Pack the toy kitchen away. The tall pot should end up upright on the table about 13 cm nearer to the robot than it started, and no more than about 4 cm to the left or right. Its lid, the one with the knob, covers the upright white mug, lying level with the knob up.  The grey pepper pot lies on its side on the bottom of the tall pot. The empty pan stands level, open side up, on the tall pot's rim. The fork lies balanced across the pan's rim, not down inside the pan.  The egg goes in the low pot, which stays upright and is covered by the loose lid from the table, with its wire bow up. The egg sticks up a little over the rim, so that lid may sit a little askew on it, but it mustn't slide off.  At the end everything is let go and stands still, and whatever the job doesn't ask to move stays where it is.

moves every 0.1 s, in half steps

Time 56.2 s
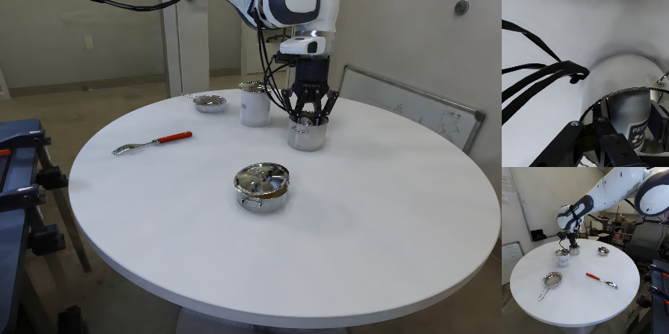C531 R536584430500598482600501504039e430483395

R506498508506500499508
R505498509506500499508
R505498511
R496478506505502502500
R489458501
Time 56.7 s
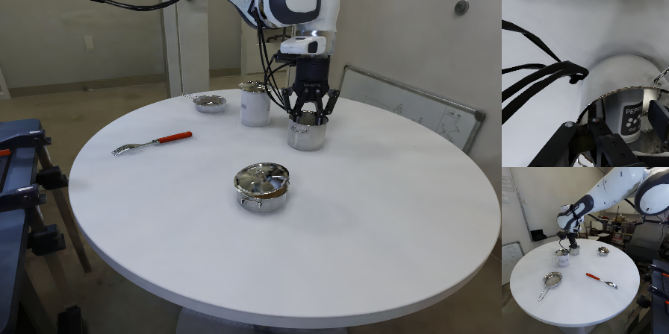C531 R536583430500599483600501504047e430482395

R488422499506500504500
R484396499509498504500
R457408495518494504500
R445436494518492504500
R420462489522490504500
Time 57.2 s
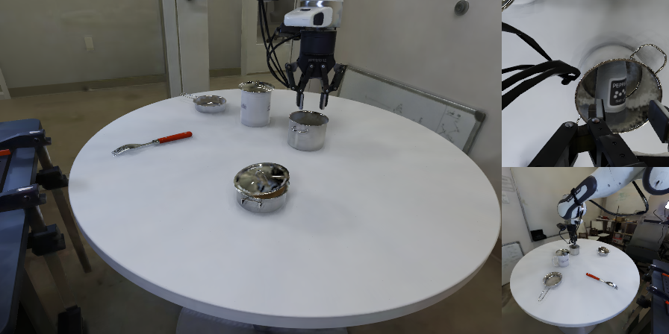C531 R536569431501600491600499505047e428469394

R419484487520490504500
R428512487515492504491
R442526487511494504491
R456536489505496502493
R470536490
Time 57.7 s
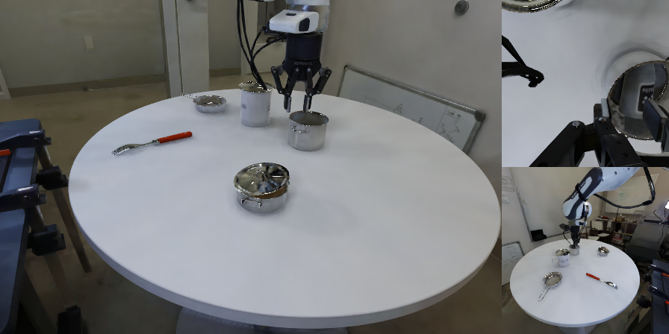C531 R528571430500600498600500508038e425458394

R479530493
R484524495504496500500
R488518495
R493518495
R496518496
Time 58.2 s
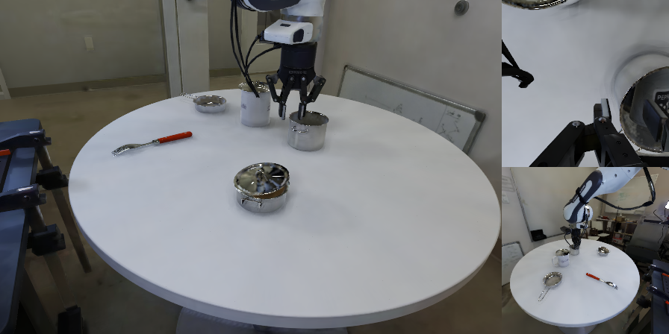C531 R526575430499600499600501509038e424458394

R498520496
R498520496
R500516496
R502514495
R504510494
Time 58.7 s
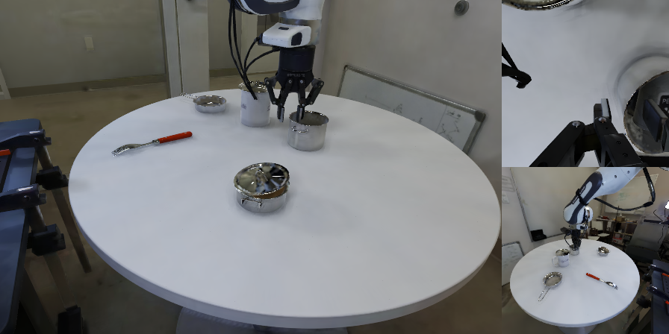C531 R525577430499600499600501509038e424458395

R504510494
R504510494
R504508494
R504506494
R502502495
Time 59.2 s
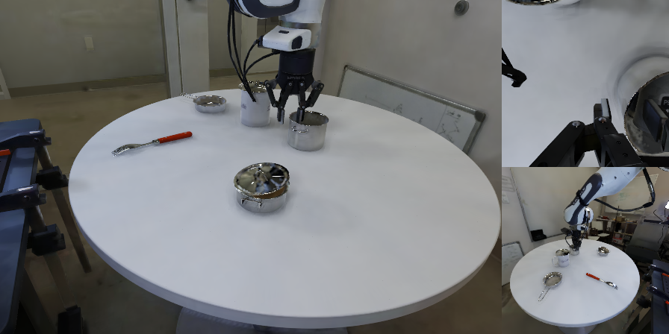C531 R525578430500600500600500510038e425459394

hold
hold
hold
hold
hold
hold
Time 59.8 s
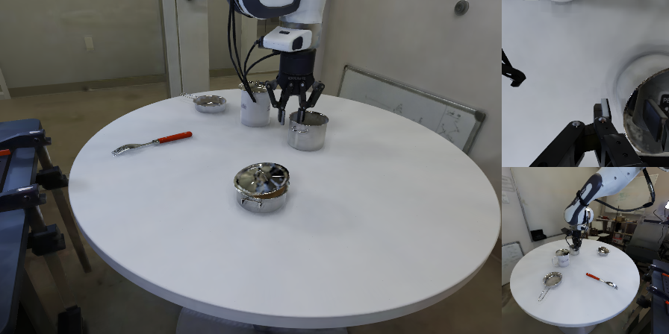C531 R526578429500600500600500510038e425459394

R499498503498500501462
R499500503498500501462
R499500503498500501465
R498500501498500501474
R500500500500500500484
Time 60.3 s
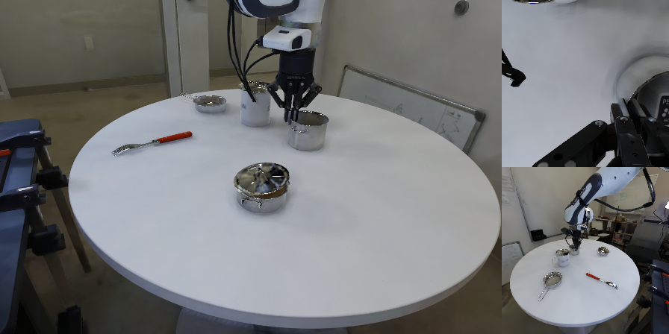C531 R525578429500600500599500510005e424459395

R499500498500500500493
R486484494499502503500
R474468488500502504500
R455456478501502502500
R437446469
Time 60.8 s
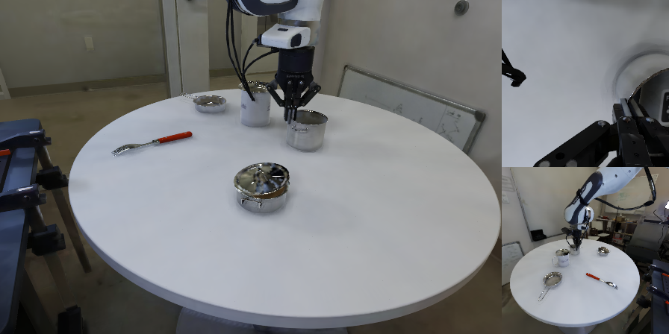C531 R524577428500600499600500510003e423456395

R416448462502500499497
R402456457
R397466456
R392480454
R399488455
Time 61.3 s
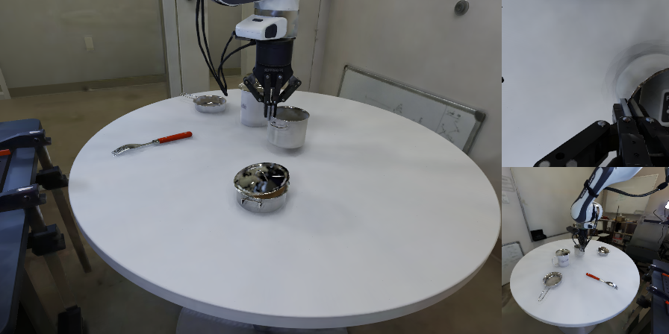C531 R511573421500600499600500509003e416443393

R408490459
R429488471
R444492477
R456496484
R464500487
